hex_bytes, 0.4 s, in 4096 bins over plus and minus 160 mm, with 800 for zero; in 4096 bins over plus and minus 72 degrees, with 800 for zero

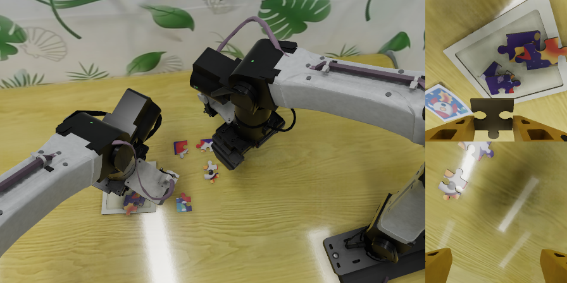R 63 648 273, 0 100 -1, 74 1 67, 69. L -173 680 234, -15 97 20, -43 12 -89, 29. Camera 753, 0 92 40, 100 0 0

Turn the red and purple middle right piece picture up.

8547577109369B761638A8467B46C895D9C55A6B96
